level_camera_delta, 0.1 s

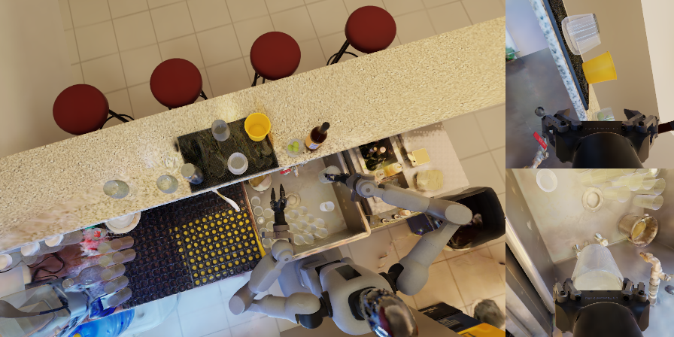R 434 1491 235, -32 88 35, -95 -31 -9, 75. L 114 1284 145, -8 6 100, 30 -95 8, 101. Camera 1949, 0 98 18, 100 0 0

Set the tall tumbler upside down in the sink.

R504515502501499496459 L497496498498500506501
